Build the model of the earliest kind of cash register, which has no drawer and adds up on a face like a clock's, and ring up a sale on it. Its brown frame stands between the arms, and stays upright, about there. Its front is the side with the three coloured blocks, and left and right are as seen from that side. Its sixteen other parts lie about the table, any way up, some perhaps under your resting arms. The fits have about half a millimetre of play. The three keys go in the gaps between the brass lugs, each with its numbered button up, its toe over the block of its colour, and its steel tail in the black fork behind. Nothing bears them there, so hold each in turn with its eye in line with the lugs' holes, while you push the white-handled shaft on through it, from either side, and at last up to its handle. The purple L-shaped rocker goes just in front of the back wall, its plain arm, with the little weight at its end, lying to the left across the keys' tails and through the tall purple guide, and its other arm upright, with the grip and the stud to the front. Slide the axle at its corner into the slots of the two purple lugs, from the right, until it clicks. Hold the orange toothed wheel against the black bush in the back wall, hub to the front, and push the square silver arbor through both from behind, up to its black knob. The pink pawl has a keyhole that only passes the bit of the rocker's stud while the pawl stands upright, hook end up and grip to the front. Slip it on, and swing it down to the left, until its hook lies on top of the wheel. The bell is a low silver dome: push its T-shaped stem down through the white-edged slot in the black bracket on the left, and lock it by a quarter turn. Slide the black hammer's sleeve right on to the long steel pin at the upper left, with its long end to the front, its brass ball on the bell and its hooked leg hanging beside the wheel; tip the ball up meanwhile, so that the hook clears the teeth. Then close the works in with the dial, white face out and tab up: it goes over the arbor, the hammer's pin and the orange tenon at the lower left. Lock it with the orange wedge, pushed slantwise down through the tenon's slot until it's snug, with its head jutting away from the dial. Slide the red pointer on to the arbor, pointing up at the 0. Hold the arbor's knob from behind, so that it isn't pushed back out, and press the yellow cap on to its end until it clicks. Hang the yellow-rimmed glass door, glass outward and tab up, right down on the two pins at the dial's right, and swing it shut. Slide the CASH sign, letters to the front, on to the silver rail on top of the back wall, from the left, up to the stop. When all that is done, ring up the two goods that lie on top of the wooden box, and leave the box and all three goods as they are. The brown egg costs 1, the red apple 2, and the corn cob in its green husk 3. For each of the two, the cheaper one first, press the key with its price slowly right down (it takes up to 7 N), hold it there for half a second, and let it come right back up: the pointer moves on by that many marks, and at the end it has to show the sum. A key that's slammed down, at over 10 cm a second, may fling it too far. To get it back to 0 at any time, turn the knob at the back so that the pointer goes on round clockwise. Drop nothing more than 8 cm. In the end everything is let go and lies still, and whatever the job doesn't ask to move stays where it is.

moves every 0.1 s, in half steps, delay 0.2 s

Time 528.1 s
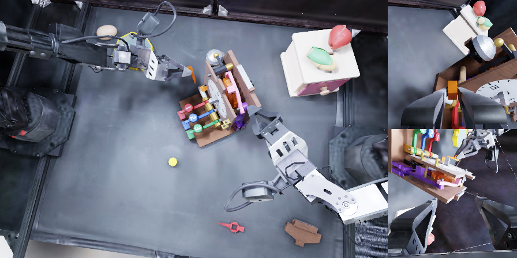C576 R531625288455549575452416525067 L498652327591542506465567566011

L513480501500504490490
L509480504500502492490
L509484504503500493490
L508486507
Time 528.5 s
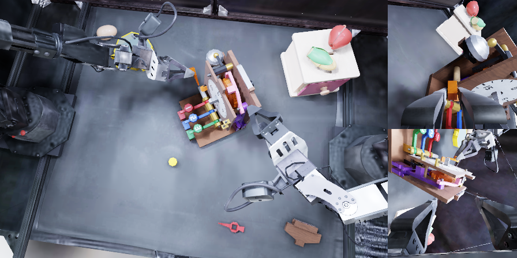C576 R531625288455549575452416525067 L500651326592538503469569565011

L507486505
L507484503
L505486505
L505490503
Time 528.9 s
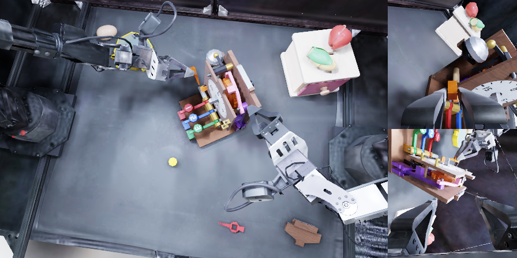C576 R531625288455549575452416525067 L500651326593537503470569566011

L503492503
L500496502
hold
hold
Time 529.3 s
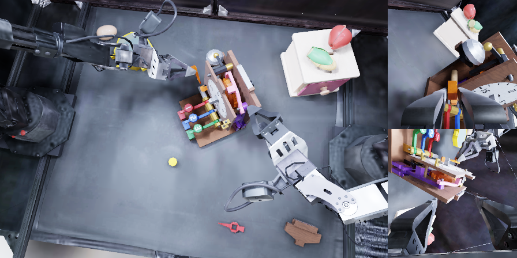C576 R531625288455549575452416525067 L501650326593536503471569566011

hold
L500496500
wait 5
L505500503
L511502502
L513504501
L512510499
L509518494
L508518490
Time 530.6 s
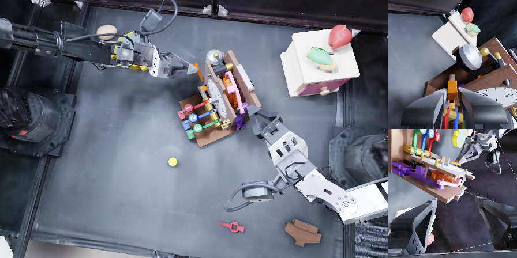C576 R531625288455549575452416525067 L502648327594534504472569566011

L506516490
L506512489
L504512491
L504510491
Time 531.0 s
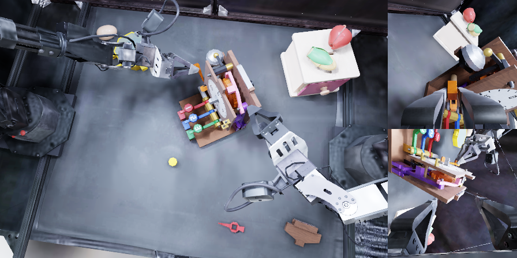C576 R531625288455549575452416525067 L503649327594535505471569566011

L504510491
L504510491
L503508493
L501504496
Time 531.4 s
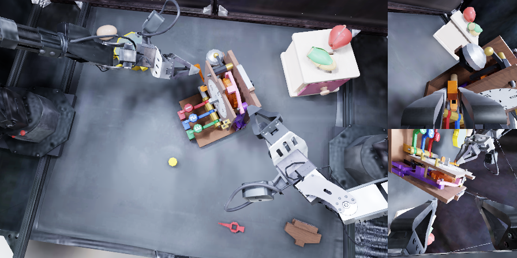C576 R531625288455549575452416525067 L503650327594535504471569566011

hold
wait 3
L500504498
L502504498
L499506496
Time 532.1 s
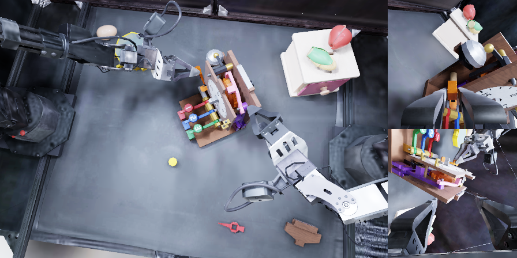C576 R531625288455549575452416525067 L504650326593535504471569566011

L499506496
L501506496
L499508496
L499508496
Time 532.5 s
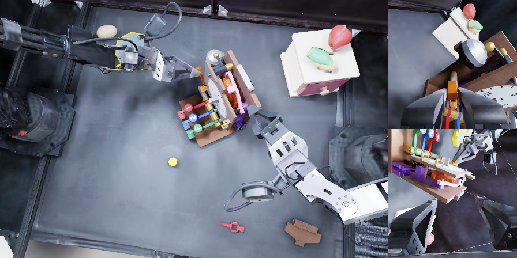C576 R531625288455549575452416525067 L504651326593535504471569566011

L499508494
L499508494
L499508494
L498510492
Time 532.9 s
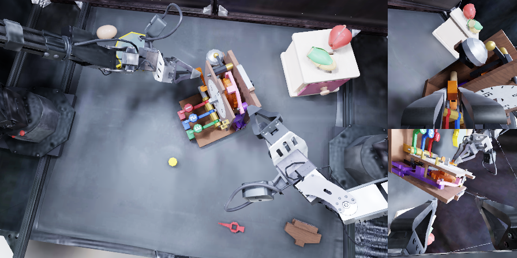C576 R531625288455549575452416525067 L504651325594535504471569566011

L499506494
L496510493
L496508493
L499508494
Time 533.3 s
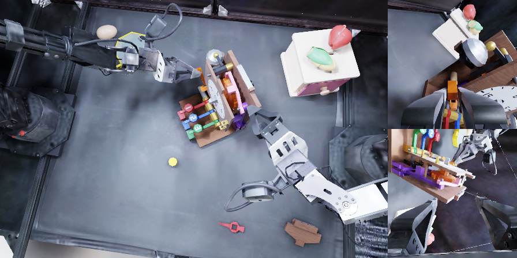C576 R531625288455549575452416525067 L504651326594535505471569566011

L499506494
L497508495
L496508493
L497508495
L497508495
L497508495
L497508495
L497504495
L497506495
L497508495
L499506494
L499504496
L497506495
L497506495
L497504497
L497500507
L498496511
L498496509
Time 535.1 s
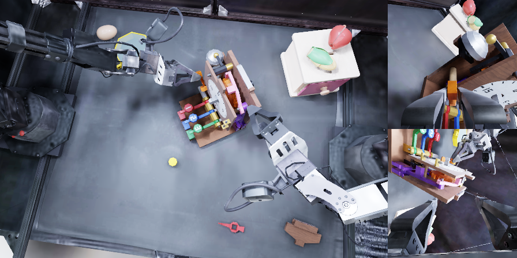C576 R531625288455549575452416525067 L504652324593536503471569566011

L501500506
L504502501
L504508499498500500490
L505510495
L507510494
L509508492498502500490
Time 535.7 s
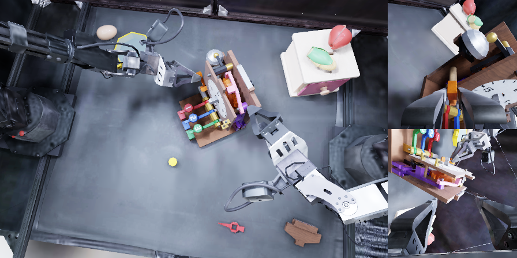C576 R531625288455549575452416525067 L505653323593535503472569566011

L506510490
L506510489
L506510489500502502490
L507510484
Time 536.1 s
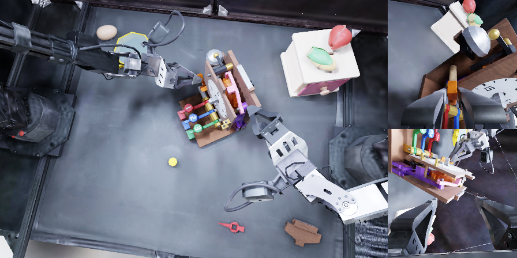C576 R531625288455549575452416525067 L505654322594535502472570566011

L506510482500504502490
L506512478501506504490
L504510483501506504490
L502508483
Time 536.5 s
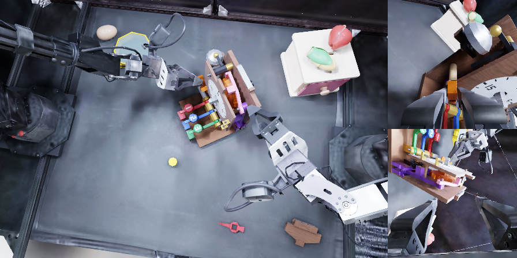C576 R531625288455549575452416525067 L506655322594535502472570565011

L503508485
L503506487
L503508485
L501508485
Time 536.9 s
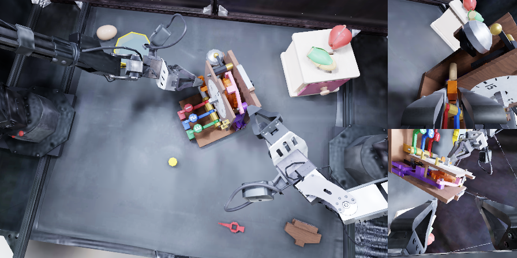C576 R531625288455549575452416525067 L506655321593536502472570566011

L503506485
L503508485
L503506485
L503504485
L501506487
L501506487
L501506487
L501506487
L501506485
L501506487
L501506487
L501506487
L503504485
L501504487
L502504489
L501506487
L501504487
L501504487
L501504487
L501506484
L500506482501506504490
L500506482501506504490
L500508480501506504490
L500506480500506502490
L500506480500506502490
L500506482
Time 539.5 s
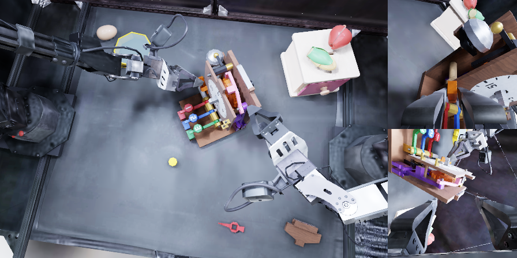C576 R531625288455549575452416525067 L506656321593537501472570566011

L500506480500506502490
L500508480500506502490
L500506482500506502490
L500506482500506502490
L502506479500506502490
L500508480
L500508480
L500506480
L500508480
L502504481
L500508480
L501506485
L500504490500502502490
L501500494
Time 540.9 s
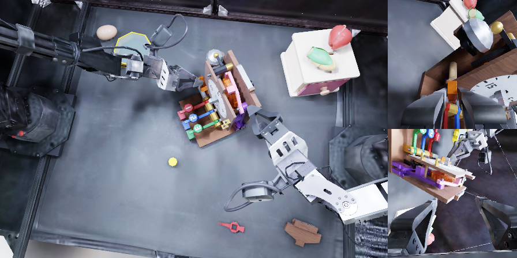C576 R531625288455549575452416525067 L506656321593537501472570566011

L500500498500500500490
L500500498500500500518
L502498498500500498518
L500498500500500498513
L502490510
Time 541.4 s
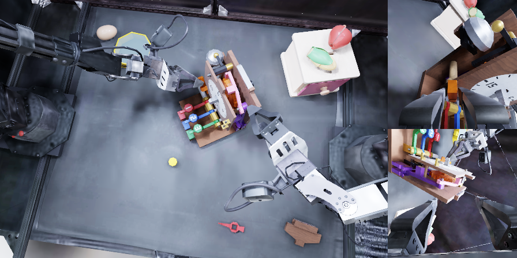C576 R531625288455549575452416525067 L506656320593538500472570566020

L501490514
L503488514
L503490512
L503490512
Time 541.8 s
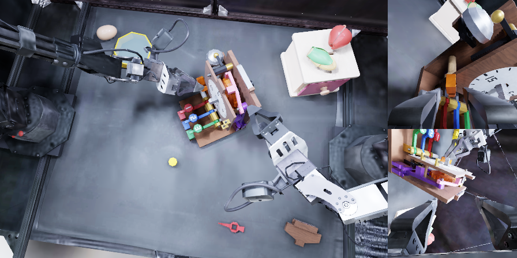C576 R531625288455549575452416525067 L506657319593538499472570566027

L500492510
L502496508
L502494502
L502496502
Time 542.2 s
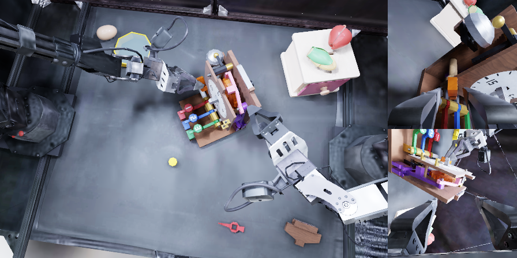C576 R531625288455549575452416525067 L506657320593537500472570566027

L502494500
L502496502
L500496502
hold
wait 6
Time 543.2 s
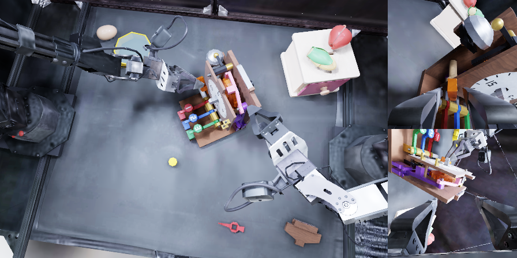C576 R531625288455549575452416525067 L506656321593537500472570566027

hold
R502502500486492503500 L491498498
R504504501473486506500 L481494498
R507506503462480506500 L471494500
R507508503460480507500 L465498499
R504508501475488506500 L467498497
R503504497488494503500 L467500497
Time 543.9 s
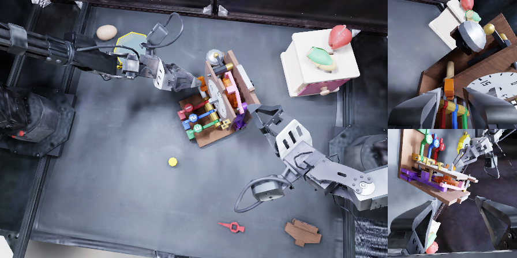C576 R532625288447558562451420534067 L504653321593535501473570566027

R503504495 L471496482506504507500
R502502498 L475496469512506510500
R502504498 L476490444519512512500
R501504496 L471486422524518515500
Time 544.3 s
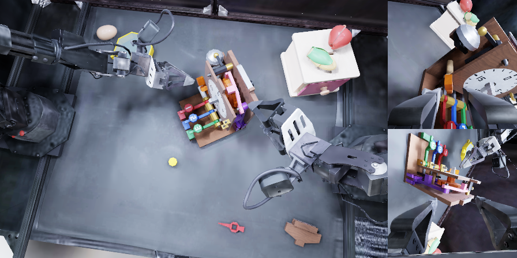C576 R532626288444562555452422539067 L499651320593536501473568568027

L473490430519516514500
L473496430520518516500
L472502426522520518500
L477506440517516515500
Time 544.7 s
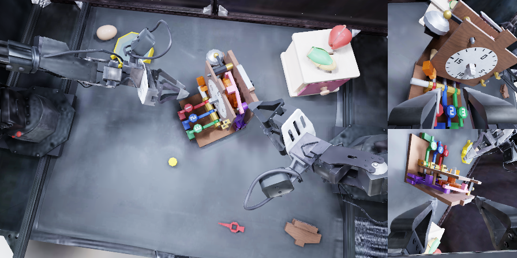C576 R532626288444562555451422539067 L496646310591542498475557578027

L486512434516518515524
L491514428516520519524
L496514442511516514513
L505512438511518512500
